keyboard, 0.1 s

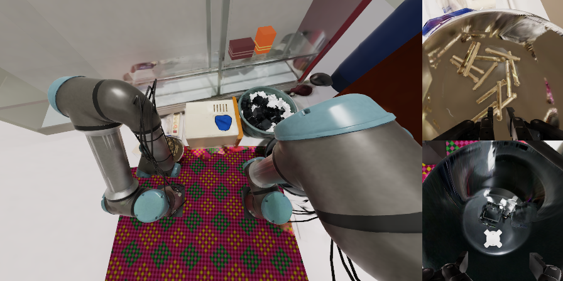R 582 653 151, 0 100 -1, 10 1 100, 87. L -337 893 237, 2 99 11, 97 0 -24, 22. Camera 747, -1 93 38, 100 1 0

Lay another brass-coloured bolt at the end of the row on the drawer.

-
